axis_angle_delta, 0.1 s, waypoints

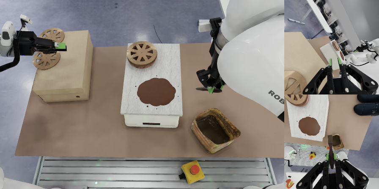R 291 -186 341, -2 0 -100, 20 -98 -1, 20. L 560 353 225, 12 -97 -23, -38 -26 89, 28. Camera -11 0 869, 47 4 -88, 0 -100 -4

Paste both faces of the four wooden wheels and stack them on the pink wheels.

right position: 0.0 0.0 0.0; rotation: 0.12 -0.89 0.44 0.6; gripper: 0.0
left position: 0.0 1.8 -0.3; rotation: 0.38 0.86 0.33 1.1; gripper: 2.8
